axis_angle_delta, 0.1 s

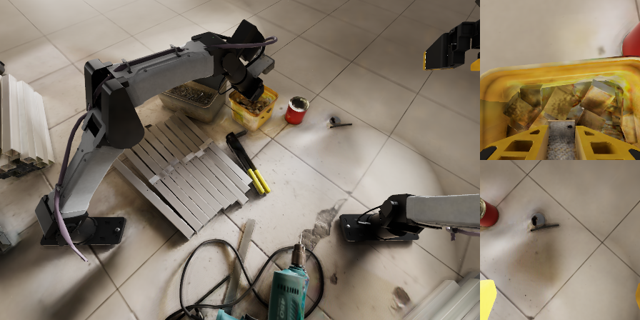R 267 -448 317, 49 -2 -87, -3 -100 1, 94. L 422 -69 105, 39 -44 -81, -74 -67 0, 17. Camera -77 -4 552, 47 -2 -88, -1 -100 2

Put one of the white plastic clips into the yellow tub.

right position: 0.0 0.0 0.0
left position: -0.2 -0.2 -0.1; rotation: -0.10 0.27 -0.96 0.3; gripper: 1.1
